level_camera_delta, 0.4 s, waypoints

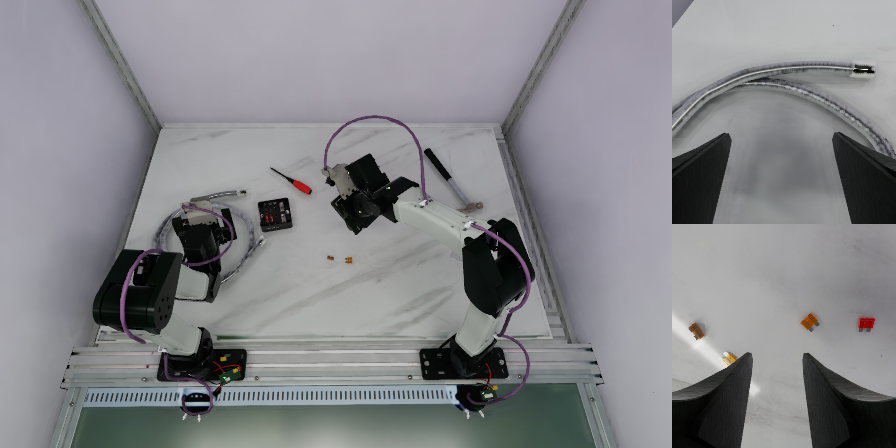R 57 848 508, -37 84 40, 69 -4 72, 42. L -334 881 523, -27 21 94, 96 6 26, 84. Camera 945, 1 86 50, 100 -1 0

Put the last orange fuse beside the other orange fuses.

R508496534497430494501 L500500500
